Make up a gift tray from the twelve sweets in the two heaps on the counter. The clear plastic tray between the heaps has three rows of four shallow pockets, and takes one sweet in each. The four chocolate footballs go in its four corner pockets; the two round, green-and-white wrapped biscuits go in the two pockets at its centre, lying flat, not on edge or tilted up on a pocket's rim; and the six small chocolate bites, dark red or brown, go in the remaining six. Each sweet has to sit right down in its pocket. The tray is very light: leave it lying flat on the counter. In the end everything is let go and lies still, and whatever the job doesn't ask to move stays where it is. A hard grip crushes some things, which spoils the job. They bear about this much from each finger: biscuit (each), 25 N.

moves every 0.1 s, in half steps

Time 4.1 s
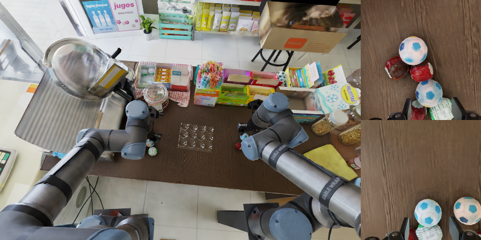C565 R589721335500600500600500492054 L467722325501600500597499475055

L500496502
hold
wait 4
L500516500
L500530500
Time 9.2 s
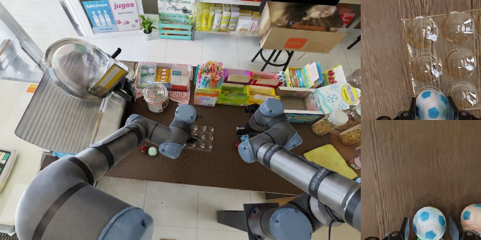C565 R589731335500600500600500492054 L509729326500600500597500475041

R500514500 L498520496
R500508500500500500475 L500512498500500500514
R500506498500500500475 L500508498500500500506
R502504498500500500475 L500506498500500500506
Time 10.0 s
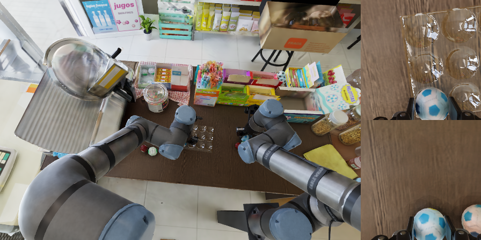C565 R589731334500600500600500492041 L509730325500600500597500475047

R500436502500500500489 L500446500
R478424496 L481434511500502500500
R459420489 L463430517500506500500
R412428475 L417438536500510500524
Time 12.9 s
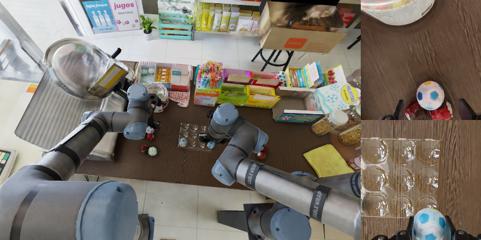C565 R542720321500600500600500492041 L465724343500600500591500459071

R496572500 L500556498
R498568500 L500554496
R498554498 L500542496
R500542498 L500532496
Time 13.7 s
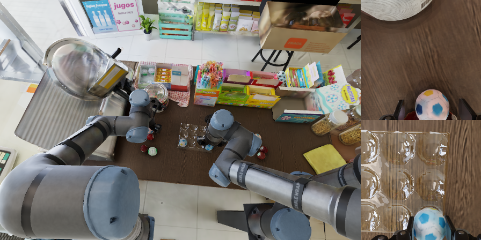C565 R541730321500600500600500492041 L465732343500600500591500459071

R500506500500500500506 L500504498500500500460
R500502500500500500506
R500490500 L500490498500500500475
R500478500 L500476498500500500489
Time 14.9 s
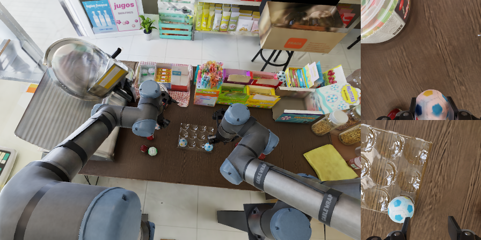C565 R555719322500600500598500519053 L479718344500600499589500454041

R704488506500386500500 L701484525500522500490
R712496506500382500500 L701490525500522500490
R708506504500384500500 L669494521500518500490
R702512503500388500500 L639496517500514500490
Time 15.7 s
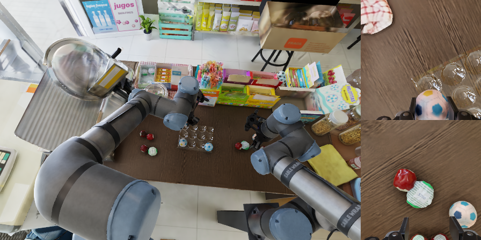C565 R596721323500600500554500584055 L511717348500600500583500444041

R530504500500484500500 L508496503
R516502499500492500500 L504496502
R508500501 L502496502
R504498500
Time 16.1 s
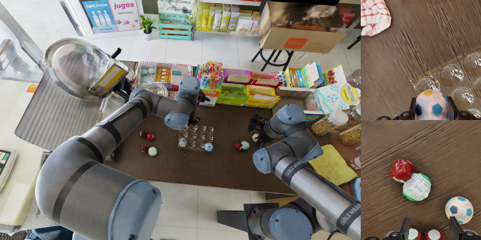C565 R599721323500600500549500587055 L512717348500600500582500443041

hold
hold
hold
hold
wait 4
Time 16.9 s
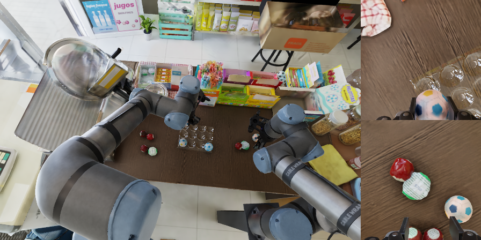C565 R599721323500600500549500587055 L512717348500600500583500444041

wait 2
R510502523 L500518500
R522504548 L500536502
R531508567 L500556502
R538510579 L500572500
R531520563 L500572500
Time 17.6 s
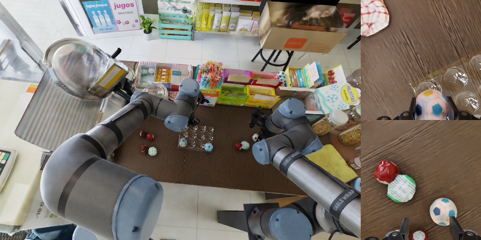C565 R602721330500600500549500587055 L512722349500600500583500444041

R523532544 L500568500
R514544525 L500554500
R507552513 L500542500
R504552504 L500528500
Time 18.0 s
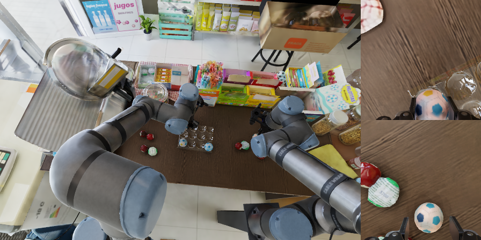C565 R604725334500600500549500587055 L512728349500600500583500444041

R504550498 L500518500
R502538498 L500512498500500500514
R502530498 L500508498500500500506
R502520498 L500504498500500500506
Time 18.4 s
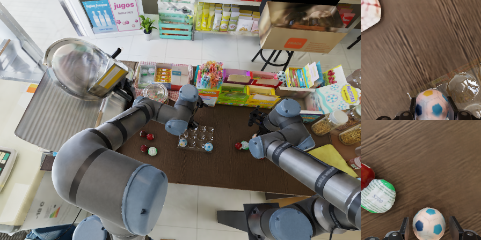C565 R604730334500600500549500587055 L512731349500600500583500444046

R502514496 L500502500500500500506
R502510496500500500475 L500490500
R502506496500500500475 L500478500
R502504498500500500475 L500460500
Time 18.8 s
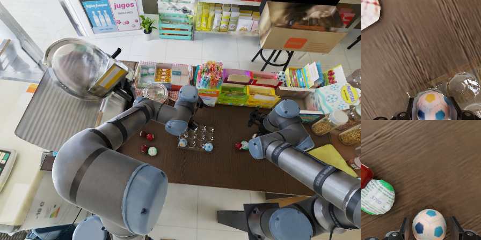C565 R604731334500600500549500587050 L512731348500600500583500444047

R502504498 L502442502
R502490498500500500485 L487432491500490500500
R502478498500500500489 L474428478500480500500
R502458496500500500489 L440436449500456500505
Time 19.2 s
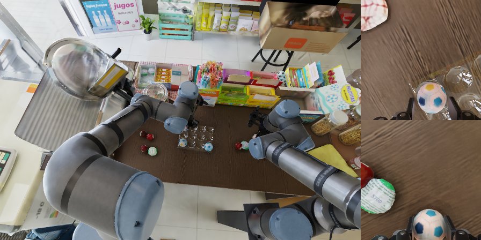C565 R604731334500600500549500587041 L510724347500600499584500446047

R500436500500500500489 L412444423500436500505
R479424506 L383462399500416500505
R457420509 L367474381500404500505
R410428517 L355488373502396500500
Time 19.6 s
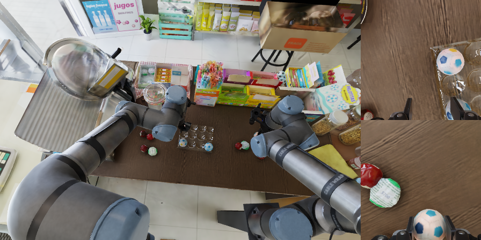C565 R602723334500600500549500587041 L498719337500600499597500475052

R370438522 L350496368502390500500
R331456529 L353506370502394500500
R305472533 L359512375502396500500
R289484536 L384518397500414500500
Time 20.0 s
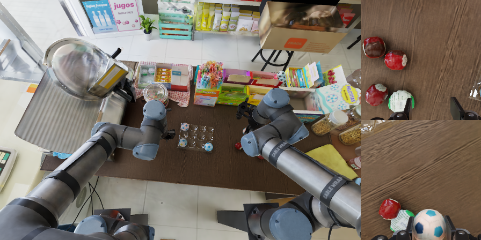C565 R584717338500600500549500587041 L480719321500600500598500520052

R279492535 L406520417500432500500
R283494534 L438516445500454500500
R291496532 L463510465500472500500
R325498527 L481504483502486500500
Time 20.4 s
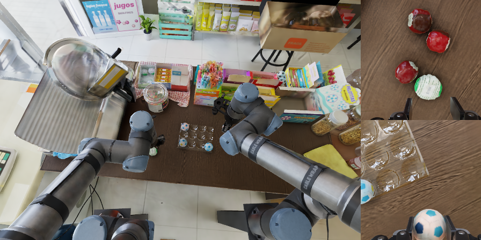C565 R559717342500600500549500587041 L471721313500600499591500541052

R358498521 L491500491502492500500
R405498515 L496498498
R441498508
R468498504
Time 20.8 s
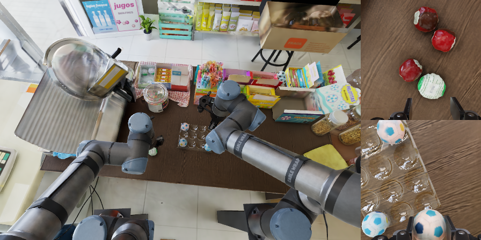C565 R546717344500600500549500587041 L470721312500600500590500543052

R484498503
R492498501
R494498502
R496498500
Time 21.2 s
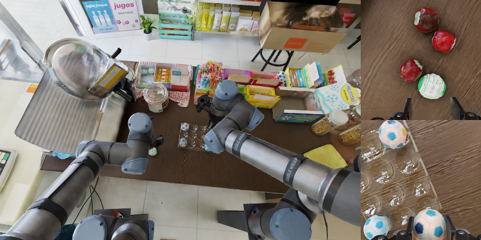C565 R544717344500600500549500587041 L470721312500600500590500544052

hold
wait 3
R502516500 L500502504498484500500
R504534500 L499504508500468500500
R504556500 L499506512500456498500
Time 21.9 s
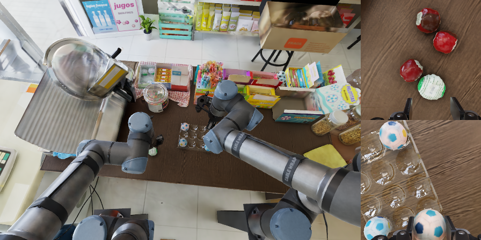C565 R544718344500600500549500587041 L470721313500600500588500548052

R504572498 L501508514500448498500
R504572498 L501520512500458498500
R504568498 L501534508500470500500
R504554498 L500546506500482500500
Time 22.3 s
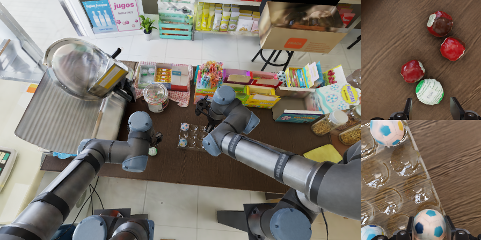C565 R544726344500600500549500587041 L470723314500600500578500563052

R504542498 L500558502500490500500
R504528500 L500558498
R502518500 L500554498
R502510500500500500514 L500542498
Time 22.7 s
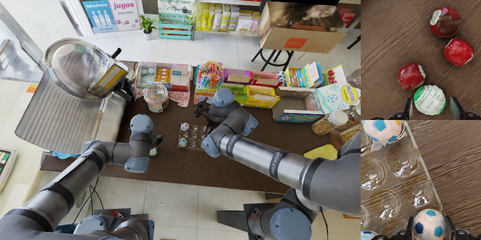C565 R544730344500600500549500587041 L470730315500600500576500565052

R502508500500500500506 L500532498
R502504498500500500506 L500522498
R502504498500500500506 L498514496
R502492498 L498508496500500500485
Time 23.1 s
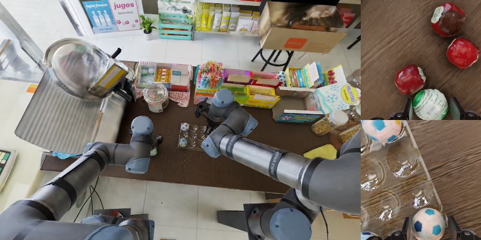C565 R544730344500600500549500587049 L470733315500600500576500565052

R502480500 L498506496500500500485
R502462500 L500504498500500500485
R500446500 L500502498
R519436493500496500500 L500488498
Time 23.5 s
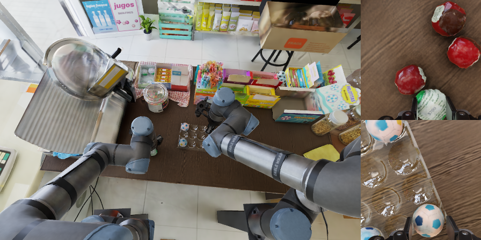C565 R545727344500600500549500587047 L470733315500600500576500565037

R537430483500494500500 L500474498
R583438464500486500505 L500452498
R621446445500480500505 L500432502
R660466426500472500505 L517420509
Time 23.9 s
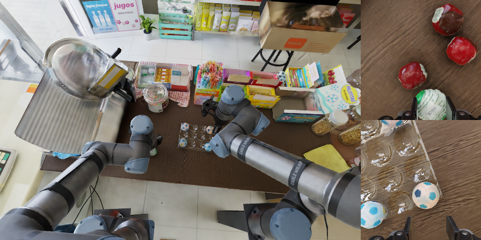C565 R551720341500600500546500589047 L470730314500600500576500565037

R683482414500468500505 L535414517500502500500
R689498410500468500500 L574424532
R689510410500468500500 L609434546500506500500
R658518424500474500500 L642452559500508500500
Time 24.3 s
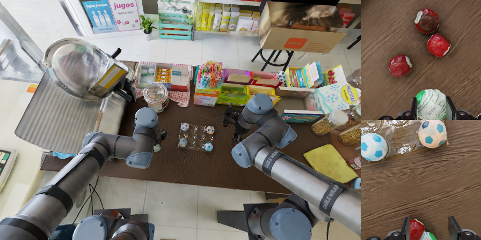C565 R575719330500600500533500595052 L477720318500600500577500564037

R629520438500478500500 L667470567500508500500
R585516460500486500500 L681482572500510500500
R552510476500490500500 L691492575500510500500
R527506488 L687496572500510500500
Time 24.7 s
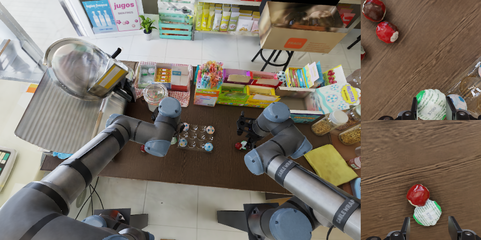C565 R587721325500600500526500597052 L495717325500600500579500562037

R512502495 L679498570500508500500
R506500496 L650498558500506500500
L621498545
L582498530
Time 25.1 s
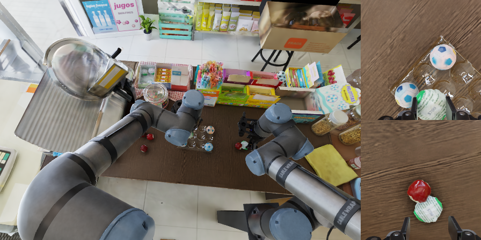C565 R589721324500600500525500597052 L516717333500600500581500559037

L551498518
L527498510
L514498505
L508498503
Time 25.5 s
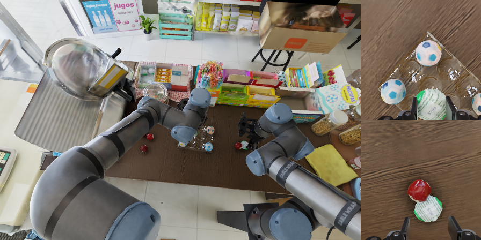C565 R589721324500600500525500597052 L521717335500600500581500559037

L504498502
hold
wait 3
R498516504500492500500 L498518500
R498530504500484500500 L498536500
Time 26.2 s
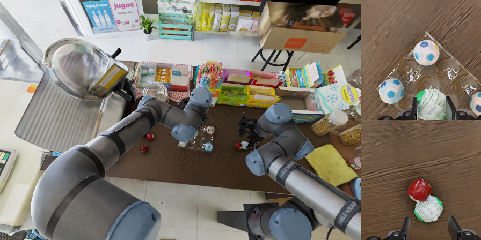C565 R589722324500600500524500597052 L522717335500600500581500559037

R498548506502482500500 L498558500
R498560504500484500500 L498574500
R498560502500488500500 L498574498
R500556500500494500500 L498570498
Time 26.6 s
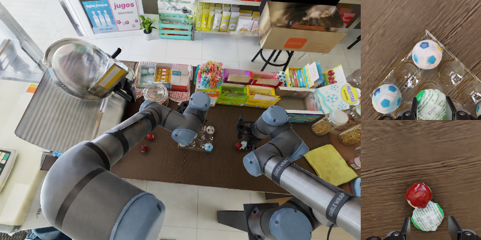C565 R588727324500600500518500598052 L521724336500600500581500559037

R500544500 L498556498
R500534498 L498542498
R500522500 L498528500
R500514500 L498518500
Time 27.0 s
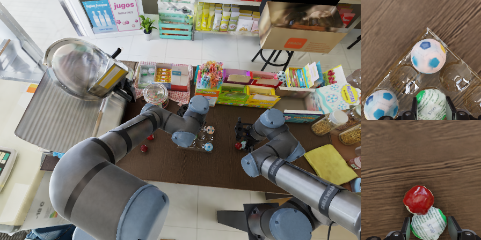C565 R588732324500600500517500599052 L521730335500600500581500559037

R500510500500498500485 L498512500500502500508
R500506500500498500485 L498508500500502500508
R502504498500498500485 L498504498500502500508
R502502498 L498502498500500500508
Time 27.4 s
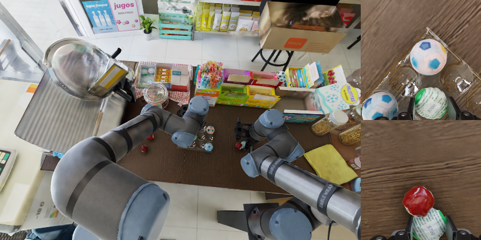C565 R588733324500600500516500599040 L521731335500600500581500558045

R502488498500500500493 L500490498
R500474498 L500480500
R500452500 L500460500
R500432502 L500442502
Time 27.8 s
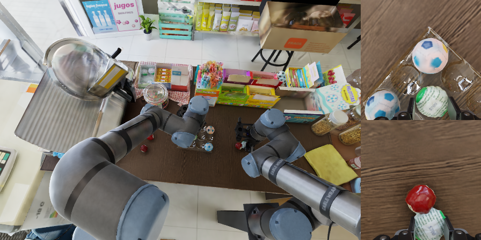C565 R588731324500600500516500599037 L521730335500600499581500558045

R479420506 L480432496
R461414509502504500500 L461428491
R417422516502508500500 L412436475502500500506
R380434521500512500500 L371446462500500500506
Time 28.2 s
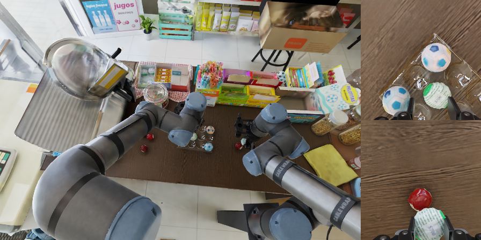C565 R586722325500600500517500599037 L518723335500600500581500558045

R341454528500514502500 L329462449500500500506
R317470532500516502500 L302476441500500500506
R301482533500518502500 L284488435
R291490534500520500500 L276496433
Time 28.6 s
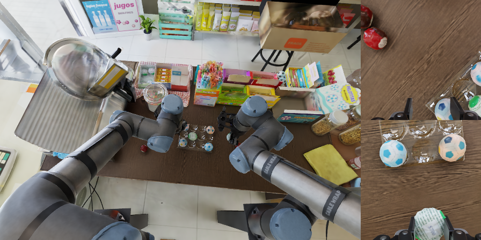C565 R567717328500600500523500597037 L497718329500600499581500558051

R297494533500518500500 L282506433
R303496531500518500500 L292514434
R338498526500514500500 L328518445
R368498520500512500500 L361520455
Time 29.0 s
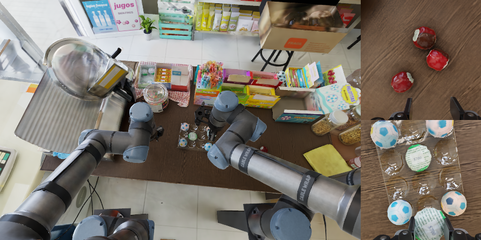C565 R541717333500600500530500595037 L469720320500600500581500558051

R411500513500508500500 L408516471
R445498508 L445510482
R470498504 L471504490
R486498503 L486500495
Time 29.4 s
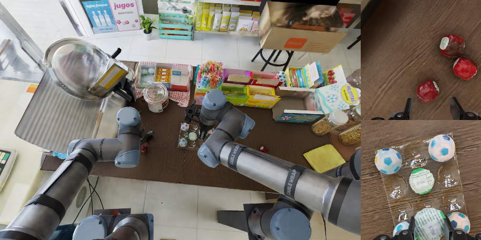C565 R533717334500600500533500595037 L460722317500600500581500558051

R492498501 L494498500
R496498502 L496498500
hold
hold
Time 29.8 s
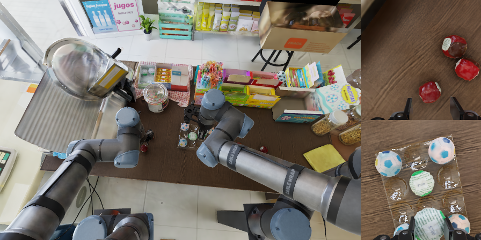C565 R532717334500600500533500594037 L459721317500600500581500558051

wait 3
R500518500 L502516500
R500536500 L504530500
R500558500 L504548500
R502574500 L502560500
R502574500 L502560500
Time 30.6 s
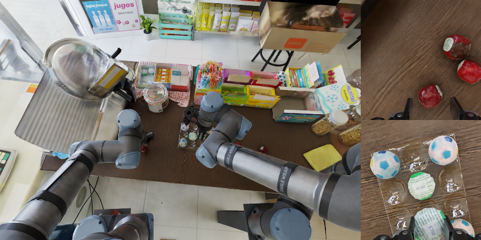C565 R531722334500600500533500594037 L459726317500600500581500558051

R502568500 L502556500
R502554498 L502544498
R502542498 L500532498
R502528498 L500522498
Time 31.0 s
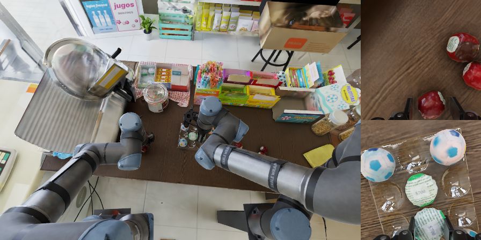C565 R531729334500600500533500594037 L460732317500600500581500558051

R502518498 L500514500
R502510500500500500508 L500508500500500500467
R502506500500500500508 L500506500500500500466
R502504500500500500508 L500504500500500500467
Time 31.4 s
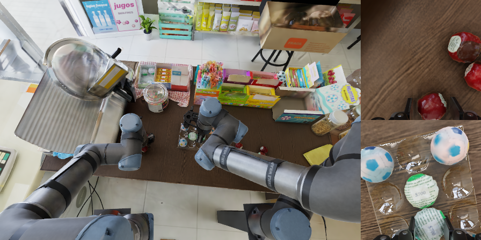C565 R532731334500600500533500594037 L460733317500600500581500558051

R502502500500500500508
R500490500 L500488500500500500483
R500478500 L500476500500500500485
R500458500 L500452498500500500485
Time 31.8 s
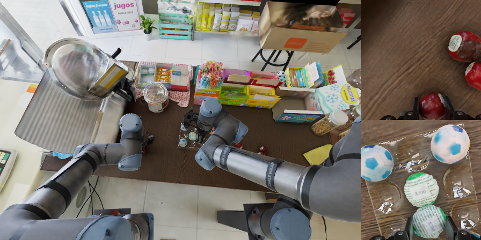C565 R532731334500600500533500594045 L460732317500600500581500558033

R498442500 L500432502500500500485
R518432495500504500500 L522420504500498500490
R541428491500510500500 L542416507500496500490
R588436479500520500506 L589426511500490500490
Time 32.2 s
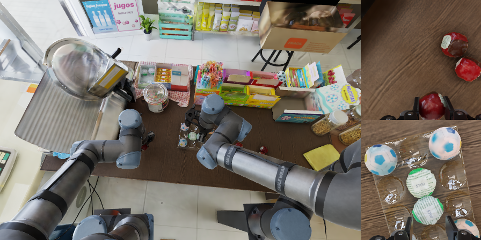C565 R534724334500600500535500594045 L462724317500600499581500559033

R631444470500528500506 L629436516500484500490
R672464457500536500506 L667454519500480500490
R698480451500542500506 L695470521500476500490
R707496448500544500500 L711484522500474500490
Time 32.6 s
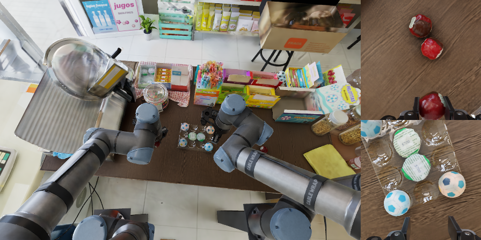C565 R549719330500600500545500589051 L476718319500600500577500564033

R705508447500544500500 L721492521500472500490
R672516455500536500500 L717496521500474500490
R639520463500530500500 L709498518500474500490
R592514475502520500500 L675498515500478500490
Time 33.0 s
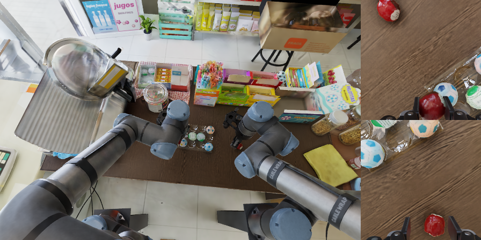C565 R574720324500600499560500580051 L505717322500600500568500573033

R555510484502512500500 L642498511500482500490
R529504492502506500500 L596500507500488500490
R514500497 L560500505500494500490
R506498498 L532498502
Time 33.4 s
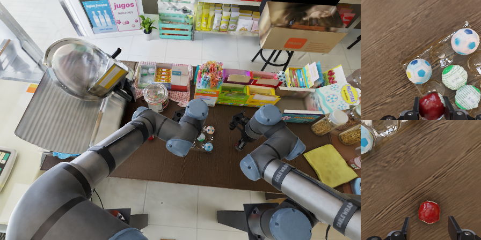C565 R579721322500600500563500577051 L518717323500600500564501577033

L516498501
L508498501
L504498500
hold
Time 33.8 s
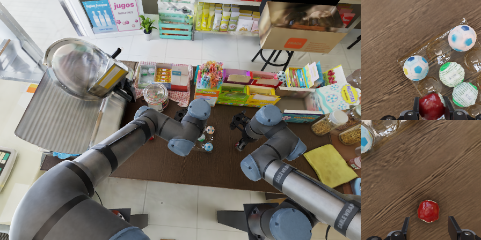C565 R580721322500600501563499577051 L520717324500600500564501577033

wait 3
R500516502 L500512500
R502530504 L500524502
R502548504 L500540502
R504560502 L498550500
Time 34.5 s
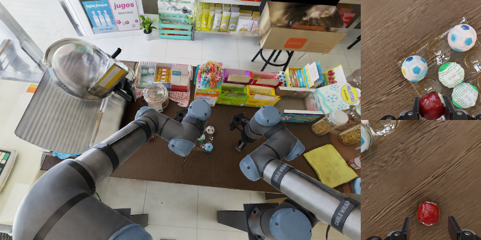C565 R580724323500600500563499577051 L520719324500600500564500577033

R502560500 L498552500
R502556500 L498548498
R502546500 L498538498
R502534500 L498530498
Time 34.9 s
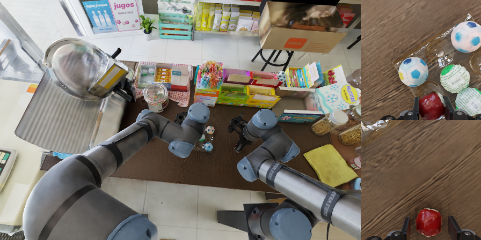C565 R580730323500600500563499577051 L520724324500600500564500577033

R502524500 L498520500
R500514498 L498514500
R500510498500500500467 L498508500500500500514
R500506498500500500467 L498506498500500500509
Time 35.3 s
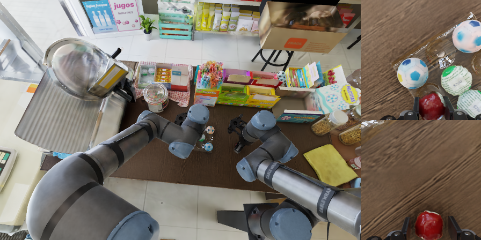C565 R580732323500600500563499577051 L520726324500600500564500577033

R500504500500500500467 L498504498500500500509
L498502498500500500509
R500488500500500500477 L498496500
R500476500500500500485 L498488500
